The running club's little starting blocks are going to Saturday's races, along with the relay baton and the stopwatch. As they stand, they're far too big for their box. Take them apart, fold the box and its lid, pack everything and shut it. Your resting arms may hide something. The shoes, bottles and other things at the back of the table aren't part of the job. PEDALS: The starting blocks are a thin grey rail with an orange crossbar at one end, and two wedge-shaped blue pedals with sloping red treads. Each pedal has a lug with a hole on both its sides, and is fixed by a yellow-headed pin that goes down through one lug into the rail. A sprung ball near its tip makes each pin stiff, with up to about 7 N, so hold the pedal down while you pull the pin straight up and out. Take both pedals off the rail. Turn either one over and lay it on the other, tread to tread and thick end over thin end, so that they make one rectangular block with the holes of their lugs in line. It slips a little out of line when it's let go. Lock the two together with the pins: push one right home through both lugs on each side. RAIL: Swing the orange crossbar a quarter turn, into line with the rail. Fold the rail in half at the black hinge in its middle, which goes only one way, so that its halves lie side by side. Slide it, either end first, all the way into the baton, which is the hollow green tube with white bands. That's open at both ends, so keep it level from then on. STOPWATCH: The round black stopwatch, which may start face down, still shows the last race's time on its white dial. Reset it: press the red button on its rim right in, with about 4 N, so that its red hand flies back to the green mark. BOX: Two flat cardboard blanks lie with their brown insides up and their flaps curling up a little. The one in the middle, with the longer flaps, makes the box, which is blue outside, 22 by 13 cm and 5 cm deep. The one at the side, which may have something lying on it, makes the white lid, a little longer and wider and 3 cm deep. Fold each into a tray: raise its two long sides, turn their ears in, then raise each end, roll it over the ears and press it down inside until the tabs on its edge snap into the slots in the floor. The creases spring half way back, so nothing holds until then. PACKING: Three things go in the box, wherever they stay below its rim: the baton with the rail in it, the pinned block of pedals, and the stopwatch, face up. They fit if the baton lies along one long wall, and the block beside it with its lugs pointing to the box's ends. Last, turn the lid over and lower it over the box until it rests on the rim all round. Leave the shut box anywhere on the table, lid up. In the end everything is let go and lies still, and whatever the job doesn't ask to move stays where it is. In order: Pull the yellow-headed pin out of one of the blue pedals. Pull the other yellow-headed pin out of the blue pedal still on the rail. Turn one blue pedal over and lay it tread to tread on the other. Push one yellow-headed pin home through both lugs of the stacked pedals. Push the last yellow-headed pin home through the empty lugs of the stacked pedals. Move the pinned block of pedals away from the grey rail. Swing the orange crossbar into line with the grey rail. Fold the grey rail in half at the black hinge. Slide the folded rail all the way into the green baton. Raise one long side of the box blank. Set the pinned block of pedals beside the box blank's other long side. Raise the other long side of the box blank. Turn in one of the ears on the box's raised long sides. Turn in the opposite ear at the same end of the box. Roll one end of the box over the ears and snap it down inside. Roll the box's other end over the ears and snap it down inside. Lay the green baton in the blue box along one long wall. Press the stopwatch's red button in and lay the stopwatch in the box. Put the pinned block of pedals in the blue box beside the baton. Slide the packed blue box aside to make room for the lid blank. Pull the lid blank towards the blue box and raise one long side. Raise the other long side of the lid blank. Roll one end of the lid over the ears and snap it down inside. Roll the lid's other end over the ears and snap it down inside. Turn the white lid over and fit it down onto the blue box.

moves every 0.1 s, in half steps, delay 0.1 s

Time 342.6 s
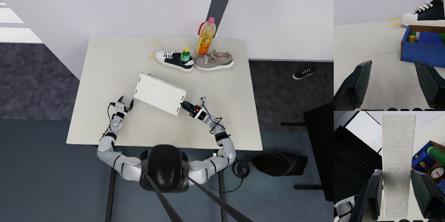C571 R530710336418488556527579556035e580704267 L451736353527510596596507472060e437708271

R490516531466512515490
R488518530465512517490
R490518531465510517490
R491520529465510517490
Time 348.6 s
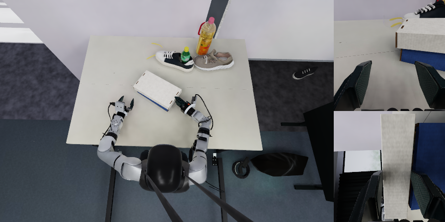C571 R522734349430507571505600495035e554721277 L451736354526511596596503473060e437708271

R499524497
R499522497502500501490
R498522499502500501490
R500516500
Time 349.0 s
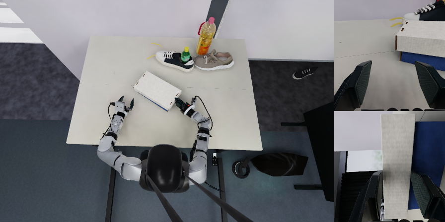C571 R522737349430505571503600496035e555721277 L451736354526511596596503473060e437708271

R500512500
R499508497
R498504499
hold
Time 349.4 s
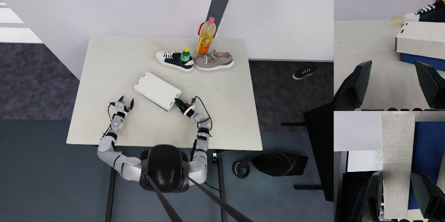C571 R522738349430504571502600496035e555720278 L451736354526511596596503473060e437708271

R498504499
R499504497
R501504498
hold
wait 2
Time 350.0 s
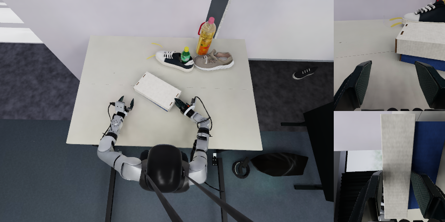C571 R522739349430505571503600496035e555720278 L451736354526511596596503473060e437708271

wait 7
R500500500500500500514
hold
R500500500500500500496
R500500500500500500489
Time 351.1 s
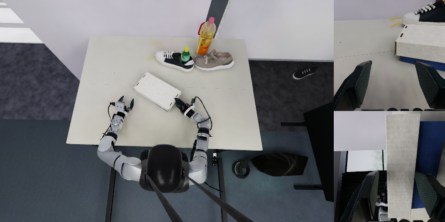C571 R522739349430505571503600496044e555720278 L451736354526511596596503473060e437708271

R500500500500500500494
hold
hold
hold
